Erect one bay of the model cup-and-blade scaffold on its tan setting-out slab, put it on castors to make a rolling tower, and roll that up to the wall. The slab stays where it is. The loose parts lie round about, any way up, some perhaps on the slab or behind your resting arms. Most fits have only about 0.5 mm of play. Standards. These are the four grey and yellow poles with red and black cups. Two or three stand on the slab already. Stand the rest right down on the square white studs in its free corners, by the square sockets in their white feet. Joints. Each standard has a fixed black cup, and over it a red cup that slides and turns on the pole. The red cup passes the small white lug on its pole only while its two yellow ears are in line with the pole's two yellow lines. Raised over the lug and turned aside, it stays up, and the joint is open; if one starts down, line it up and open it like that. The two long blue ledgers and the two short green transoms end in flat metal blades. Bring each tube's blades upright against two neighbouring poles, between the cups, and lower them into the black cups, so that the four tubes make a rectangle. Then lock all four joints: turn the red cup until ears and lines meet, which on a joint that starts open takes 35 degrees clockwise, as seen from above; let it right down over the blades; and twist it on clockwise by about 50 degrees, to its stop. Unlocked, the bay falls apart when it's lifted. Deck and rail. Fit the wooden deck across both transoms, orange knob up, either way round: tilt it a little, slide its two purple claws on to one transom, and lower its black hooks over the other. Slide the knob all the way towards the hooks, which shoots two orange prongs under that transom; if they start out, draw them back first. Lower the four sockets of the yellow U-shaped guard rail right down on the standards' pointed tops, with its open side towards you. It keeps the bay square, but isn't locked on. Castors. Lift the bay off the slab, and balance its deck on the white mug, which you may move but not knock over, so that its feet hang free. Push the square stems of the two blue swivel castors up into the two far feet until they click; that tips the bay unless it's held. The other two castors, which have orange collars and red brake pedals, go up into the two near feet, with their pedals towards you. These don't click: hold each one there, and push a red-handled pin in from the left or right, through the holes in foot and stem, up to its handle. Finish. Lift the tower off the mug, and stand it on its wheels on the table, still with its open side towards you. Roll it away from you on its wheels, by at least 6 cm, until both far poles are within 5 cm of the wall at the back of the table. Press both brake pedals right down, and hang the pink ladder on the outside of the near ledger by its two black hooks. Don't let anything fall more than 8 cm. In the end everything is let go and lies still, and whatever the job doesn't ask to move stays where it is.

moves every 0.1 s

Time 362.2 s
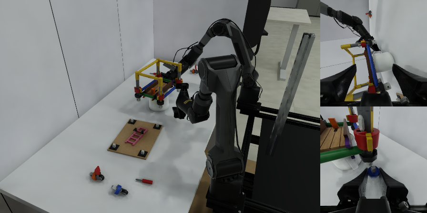C533 R497653523428546448440497580028 L517637478468521592496597476098

R498504489
R498504489
R498503490
R500503493
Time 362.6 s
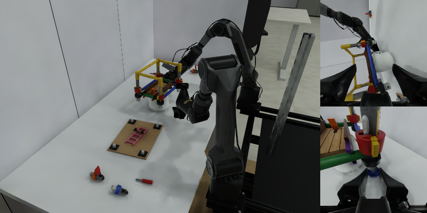C533 R495653521428546448440498580028 L517637478468521592496597476098

R501503495
R501503497
R502503497
R502503497
R502503497
R502503497
